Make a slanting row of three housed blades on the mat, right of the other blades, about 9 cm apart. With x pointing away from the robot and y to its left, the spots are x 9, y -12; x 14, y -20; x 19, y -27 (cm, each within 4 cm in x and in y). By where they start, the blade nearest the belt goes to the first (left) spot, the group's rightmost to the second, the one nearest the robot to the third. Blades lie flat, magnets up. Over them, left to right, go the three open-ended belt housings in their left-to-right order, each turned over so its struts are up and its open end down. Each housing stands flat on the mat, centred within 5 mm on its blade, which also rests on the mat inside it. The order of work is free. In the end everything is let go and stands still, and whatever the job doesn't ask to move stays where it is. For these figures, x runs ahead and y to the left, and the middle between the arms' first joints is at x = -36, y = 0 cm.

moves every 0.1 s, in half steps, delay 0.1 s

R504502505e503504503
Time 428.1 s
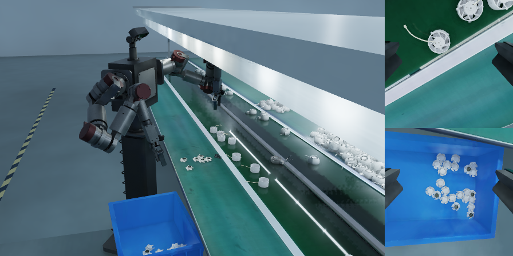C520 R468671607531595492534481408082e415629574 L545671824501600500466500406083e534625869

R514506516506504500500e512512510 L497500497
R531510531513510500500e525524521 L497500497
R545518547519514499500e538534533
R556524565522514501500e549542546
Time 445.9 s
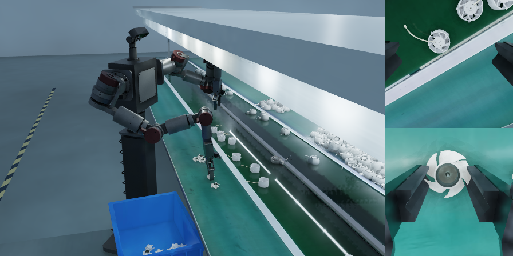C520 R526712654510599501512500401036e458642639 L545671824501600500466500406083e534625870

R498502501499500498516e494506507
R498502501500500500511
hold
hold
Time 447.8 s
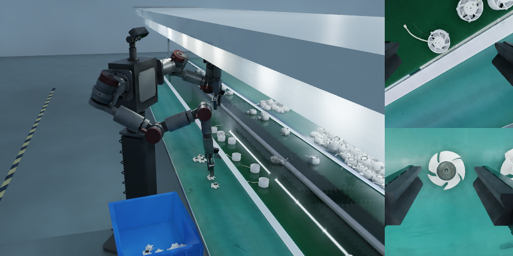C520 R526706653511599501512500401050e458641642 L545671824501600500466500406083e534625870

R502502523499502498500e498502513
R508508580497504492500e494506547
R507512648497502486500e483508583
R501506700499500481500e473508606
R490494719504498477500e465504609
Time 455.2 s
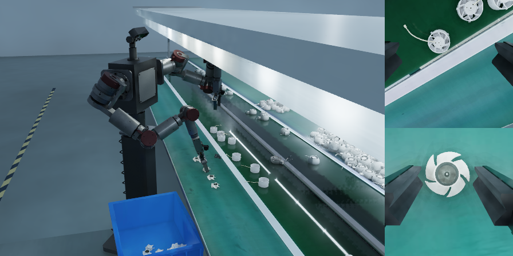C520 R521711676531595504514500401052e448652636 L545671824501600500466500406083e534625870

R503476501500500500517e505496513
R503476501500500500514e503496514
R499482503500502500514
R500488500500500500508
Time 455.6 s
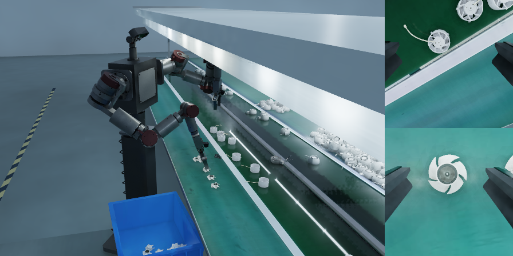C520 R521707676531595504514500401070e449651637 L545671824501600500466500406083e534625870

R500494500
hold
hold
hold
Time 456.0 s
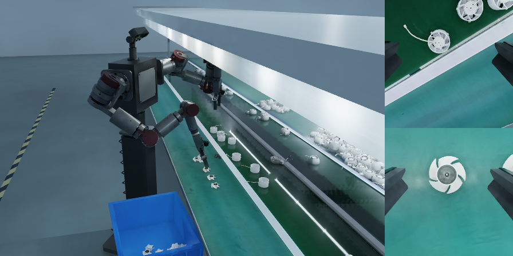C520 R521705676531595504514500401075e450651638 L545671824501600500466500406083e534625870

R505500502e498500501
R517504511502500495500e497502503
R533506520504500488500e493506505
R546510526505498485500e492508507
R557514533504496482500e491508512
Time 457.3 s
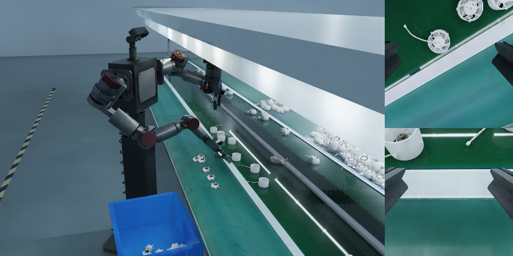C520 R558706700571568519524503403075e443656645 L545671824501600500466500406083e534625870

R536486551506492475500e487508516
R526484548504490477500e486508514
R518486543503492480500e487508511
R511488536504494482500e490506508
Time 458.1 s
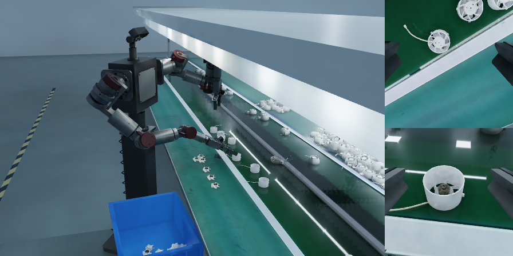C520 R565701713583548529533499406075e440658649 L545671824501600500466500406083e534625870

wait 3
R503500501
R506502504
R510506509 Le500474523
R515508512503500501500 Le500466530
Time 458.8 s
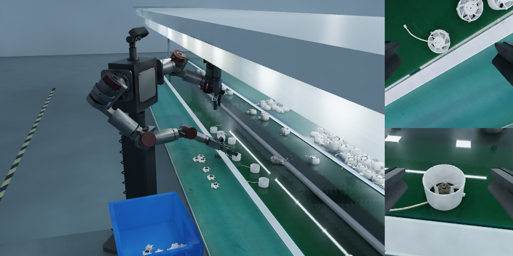C520 R566703714583548529533500406075e441657650 L545671824500600499466500406083e534624870

R514512510 L504498505
R512514509
R508518505 Le498470524
R506520504 Le500464528
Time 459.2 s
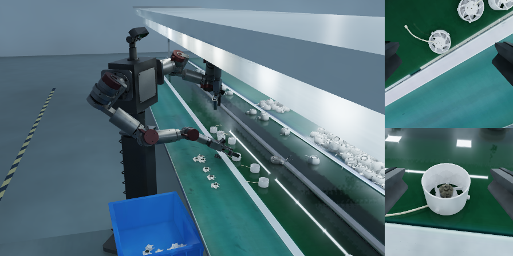C520 R568706715583549529533500406075e443655652 L545671824501600500466500406083e534621873

R505520502
R503520503
R503514503
R503508501 Le500476517
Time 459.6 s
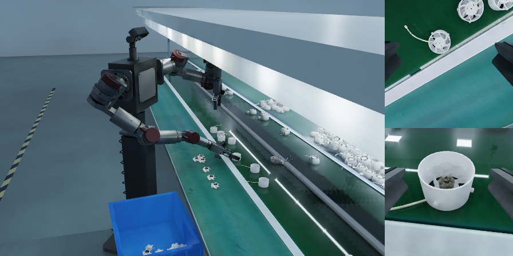C520 R569710716583549529533500406075e444654653 L545671825501600500466500406083e534618875

R501504502500500500492 Le499478515
R501502502500500500492
R500500500500500500484
R500498500500500500484
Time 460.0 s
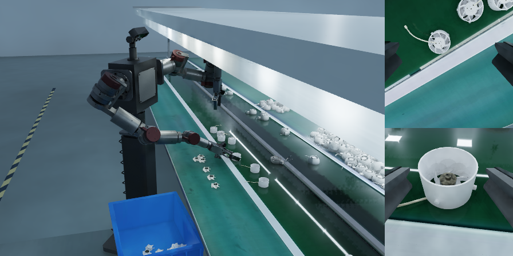C520 R569711716582549529533501406066e444654654 L546671825501600500466500406083e534616877

R500500500500500500484
R502500499500500500484
R502500499500500500484
R500500500500500500484
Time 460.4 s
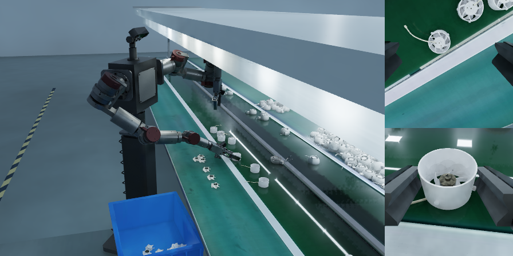C520 R569711716583548529533501406052e444654654 L545671825501600500466500406083e534615877

R500500500500500500492
R500500500500500500492
R498496501500500500492 L500498500500500500495
R497492499 L499494498500500500495
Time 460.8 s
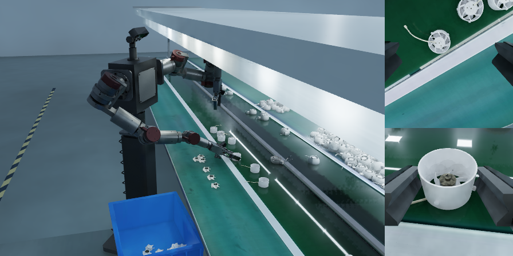C520 R569711716583548529533501406052e444654653 L545671824501600500466500406082e534615877

R495484498e500504483 L500486500500500500484
R494480496e499506481 L500482500500500500487
R493478494 L502480499500500500484
R492476496 L502478499500500500486e506474504
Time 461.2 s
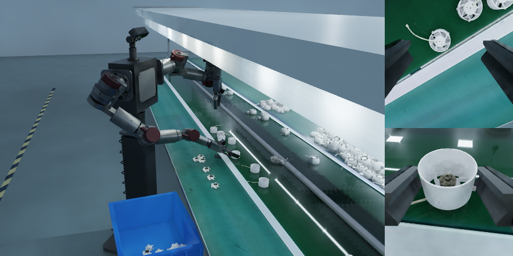C520 R567706717582548530534501406052e444655651 L545667825501600500466500406063e535613876

R492478496 L499478498500500500484e505470507
R493480494 L502478499499500498484
R496486495 L502482499499500498484
R497490497 L502488499500500500489
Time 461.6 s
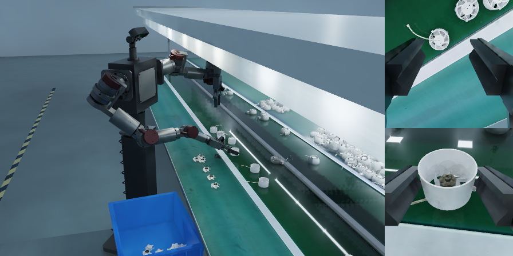C520 R566702716582548530533501406052e443656650 L545664824501600500465500406041e536609876

R497494499 L502494499500500500495
Le498490507
Le498492507
hold
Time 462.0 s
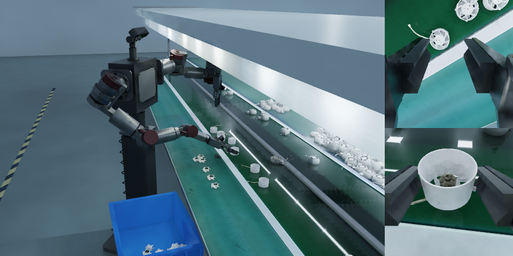C520 R566701716582548530533501406052e442656649 L545663824501600500466500406034e536608876

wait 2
Re500500500
R502498493494498502490e503498501
R502496487487498505490e506494504
R500492483485498505490e510492505
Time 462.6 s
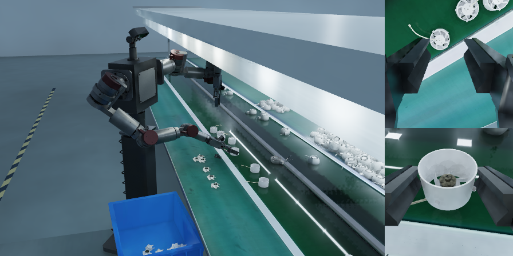C520 R566702714582551528534497406052e443656649 L545663824501600500466500406034e536608876

R498488477481494507490e512490504
R493486475478492510490e514488508
R489484474477490513490e516484509
R480482475476486515490e519482510
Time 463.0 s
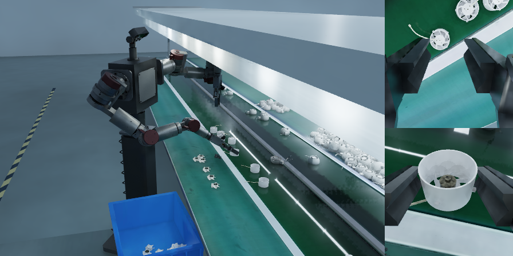C520 R565700708577560523540484410052e445654650 L545663824501600500466500406034e536608876

R473478478476482517490e521480510
R465474481477478519490e521478510
R455472482477476519490e521478510
R450468486481474518490e518480508
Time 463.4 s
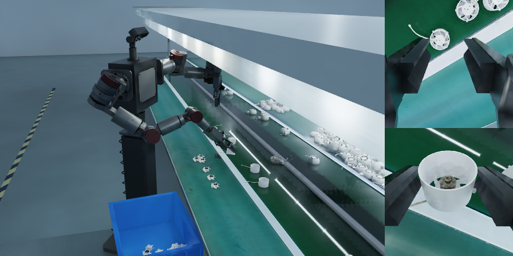C520 R558696703564574521556473422052e449650652 L545663824501600500466500406034e536608876

R445468488483470517490e516480509
R439466490487468517490e516480509
R438466493489468517490e515480507
R441466496492468514490e515480507
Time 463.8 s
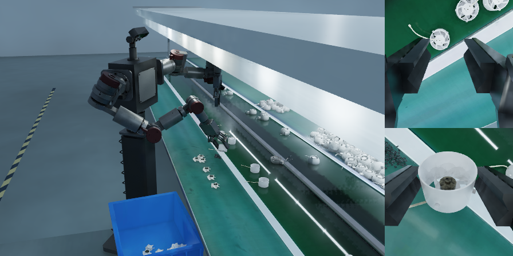C520 R545690700548584524577473442052e452646654 L545663824501600500466500406034e536608876

R444466497493470511490e513482506
R450470497495476510490e512484504
R459476498496478508490e510486503
R470482500499484504490e505492502
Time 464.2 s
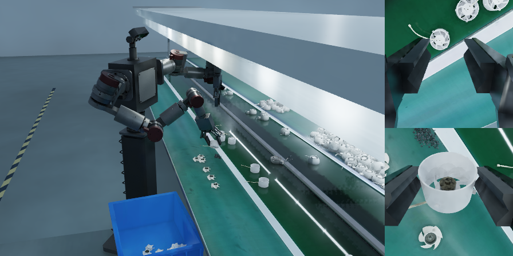C520 R532683699534590528590478463052e455642655 L545663824501600500466500406034e536608876

R481488501501492504490e503496503
R494494500e503496501
hold
hold
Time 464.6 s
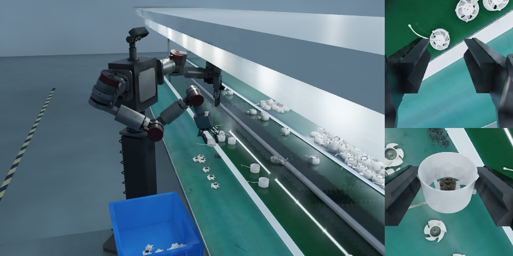C520 R530681699531590530592479467052e456641655 L545663824501600500466500406034e536608876

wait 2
L501504485496500501500e502504495
L508512440489500500500e510514475
L514524382479502501500e519528448
L513532331469504503500e521542424
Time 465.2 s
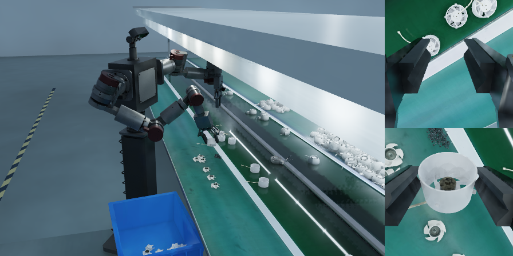C520 R530681699532590530592479467052e456641655 L547664815502600493466494406034e537610872

L505536294465504502500e517554407
L492536269461506504500e511562390
L477530255459506504500e497566382
L459524259459506504500e482566381
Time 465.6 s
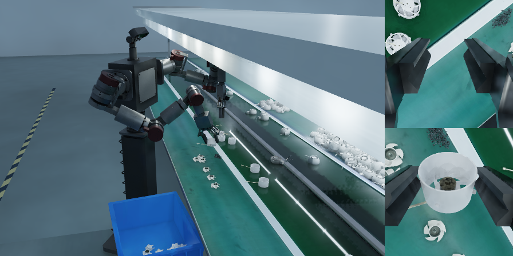C520 R530681699532590530592479467052e456641655 L549671770500594466464468412034e540621853

L445516273461506504500e470564388
L437508299465506504500e462556397
L435500334472506504500e460544414
L445496378478504504500e466532436
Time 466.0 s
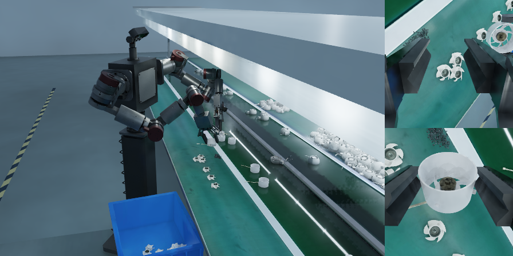C520 R530681699532590530592479467052e456641655 L539673725496581442462445426034e535633832

L461496429486504503500e478520463
L482500475e491508486
L496500495
hold
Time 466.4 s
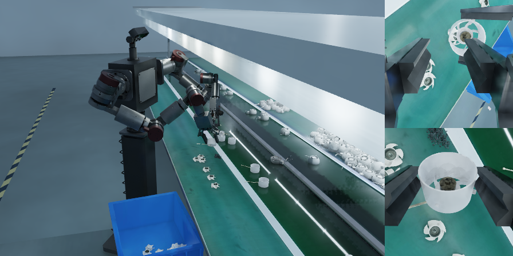C520 R530681699532590530592479467052e456641655 L533672712494576435462438431034e530637824

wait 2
R500500500500500500505 L499504496
L500506494
L498512488
L496516482
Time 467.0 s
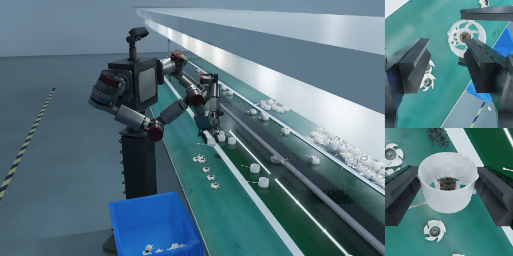C520 R530681699532590530592479467053e456641655 L533673711494576435462438431034e530637823

L493518481500500500495
L496516482500500500495
L496518482500500500495
L495518481
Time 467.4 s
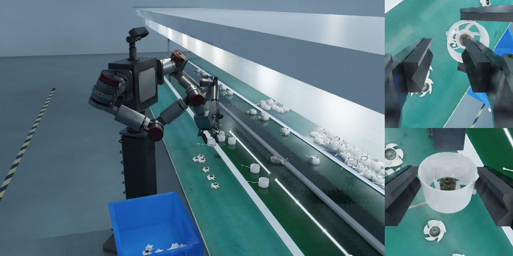C520 R530681699532590530592479467053e456641655 L532677706494576435462438431029e528638821

Re504500488 L496518482
Re504500488 L496518484
L496514489
L497510492
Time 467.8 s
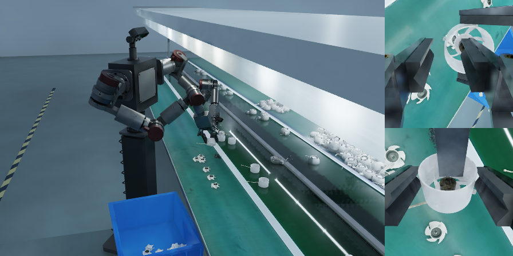C520 R530681700531590531592479467053e456641654 L532680703494576435462438431028e527639819

L499506496500500500495
L499502498500500500495
L500502500500500500489
L500500500500500500489
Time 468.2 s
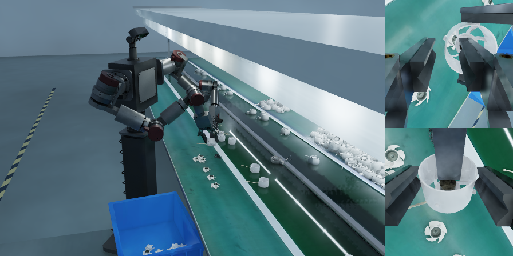C520 R530681700531590531592479467053e456641654 L532682703494576435462438431022e527639818

L500500500502500499490
L500500500500500500493
L500500500500500500494
L500500500500500500495
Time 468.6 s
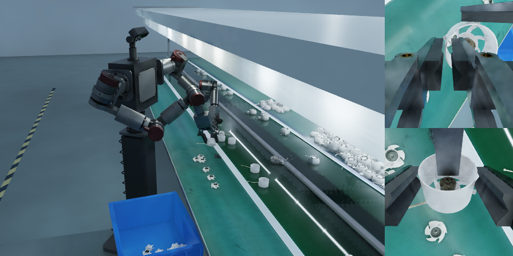C520 R530681700531590531592479467053e456641654 L531682703494576436461439431004e527639818

hold
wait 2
L500500500500500500505
R500500500500500500522
R500500500500500500522
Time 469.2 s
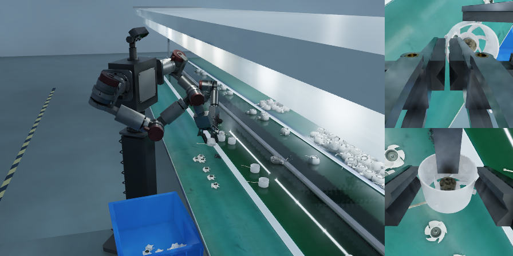C520 R530681700531590531592479467059e456641654 L531682703494576435462439431003e527639818

R500500500500500500515
hold
hold
hold
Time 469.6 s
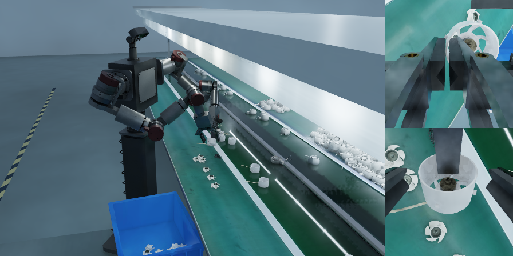C520 R530681700531590531592479467073e456641654 L531682703494576435462439431003e527639818

hold
R497498499504500499500 L498500501501494504500
R496494495507498495500 L498500501501490508500
R494490489513496495500 L496500501501482515500
R493488488517496494500 L492498503503476520500
R495494491511500496500 L494500500502488512500
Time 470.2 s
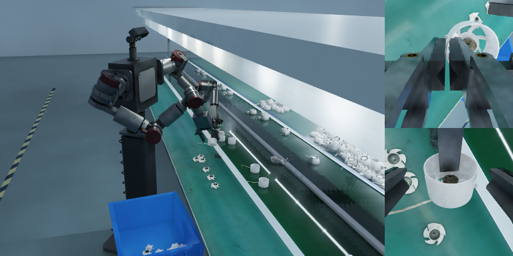C520 R529678699534586538592478468073e454644651 L531682703495577436476437426003e526640818

R495498491510500498500 L496498499500486513500
R495492493513496495500e486518473 L494498500501474521500
R495492491515496495500 L490500502504472522500
R496492489513498495500 L489498500504474522500
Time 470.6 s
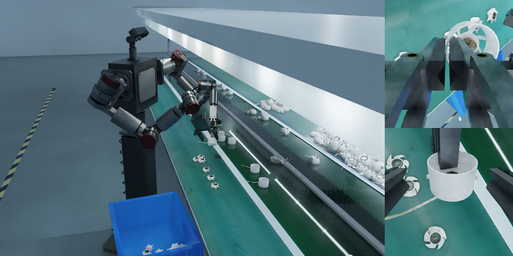C520 R528677698535581547592478467073e451648647 L530682703495577436497436423003e524641817

R495494491514498497500 L491496499502474523500
R495496493516498496500 L491496499502474523500
R497498492517498494500 L490496497502474523500
R496498495517496494500 L490494497502474523500
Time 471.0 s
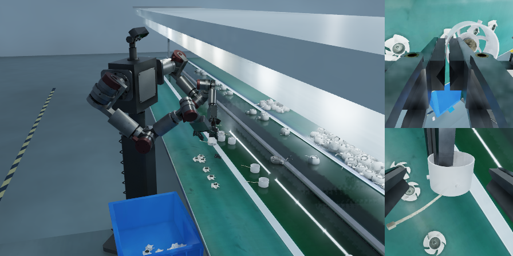C520 R527675696537574556592478467073e447651643 L528681703495577436525439425003e522643815

R495500493518498496500 L490494497502474523500
R497500492516498496500 L492494496502474523500
R499502496508498499500 L495498498500486513500
R499500496509498497500 L495498498498488513500
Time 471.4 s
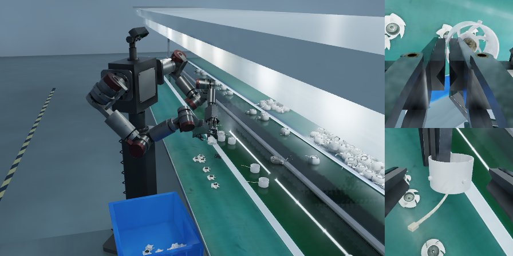C520 R527674695539566565592478467073e442655641 L527680703494577436548446431003e519644813

R499498496515498495500 L494496500499480520500
R496502495512498498500 L496496499500486513500e505500507
R496500495512498498500 L497498499492498507500e505508526
R499498496515498495500 L502498499482500509500
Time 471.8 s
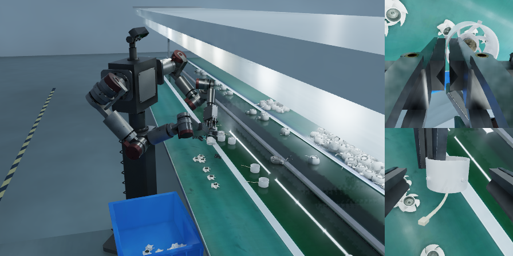C520 R526674695539558571592478467073e439657639 L525679702493575434560451437003e518646814

R499500496515498495500 L499504503485498512500
R499500496516498496500 L499504503483502511500
R499498496518496496500 L501500502477504508500
R499498496518496496500 L501502504478502510500
